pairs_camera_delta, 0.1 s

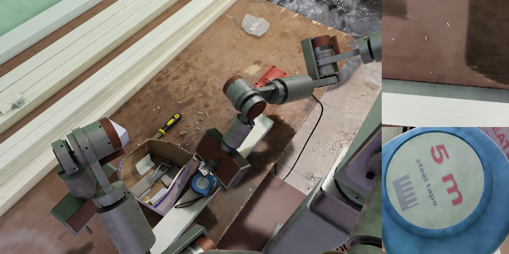R 38 170 919, -40 73 55, -59 -67 46, 67. L -228 222 775, -3 57 82, 58 -66 48, 84. Camera 914, 0 -57 -82

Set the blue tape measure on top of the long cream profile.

R: position x=+0 y=+1 z=+2 rotation rx=-0.1 ry=+0.1 rz=-0.2 grip=-41 | L: position x=+0 y=+3 z=-1
